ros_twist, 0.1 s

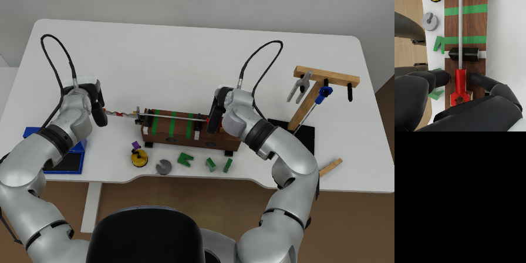R 389 -113 113, -19 32 -93, 96 -13 -24, 27, tips -11 90 191, -11 133 194, -17 98 120, -37 101 116, -58 102 120. L 434 187 104, 3 -10 -99, 98 20 1, 31, tips -6 81 198, -5 126 203, 5 92 125, 26 97 121, 46 100 126. Camera -22 -13 868, 45 -7 -89, -5 -100 5

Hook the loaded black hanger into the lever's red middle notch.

right_twist: {linear: {x: 0.000, y: 0.000, z: 0.000}, angular: {x: 0.00, y: 0.00, z: 0.00}}
right_gripper: {position: 0.033}
right_thumb: {thumb_x: 0.000, thumb_y: 0.000, thumb_z: 0.000}
right_index: {index_x: 0.000, index_y: 0.000, index_z: 0.000}
right_middle: {middle_x: 0.000, middle_y: 0.000, middle_z: 0.000}
right_ring: {ring_x: 0.000, ring_y: 0.000, ring_z: 0.000}
right_little: {little_x: 0.000, little_y: 0.000, little_z: 0.000}
left_twist: {linear: {x: 0.000, y: 0.007, z: 0.002}, angular: {x: 0.01, y: -0.02, z: 0.01}}
left_gripper: {position: 0.038}
left_thumb: {thumb_x: 0.000, thumb_y: 0.000, thumb_z: 0.000}
left_index: {index_x: 0.000, index_y: 0.000, index_z: 0.000}
left_middle: {middle_x: 0.000, middle_y: 0.000, middle_z: 0.000}
left_ring: {ring_x: 0.000, ring_y: 0.000, ring_z: 0.000}
left_little: {little_x: 0.000, little_y: 0.000, little_z: 0.000}
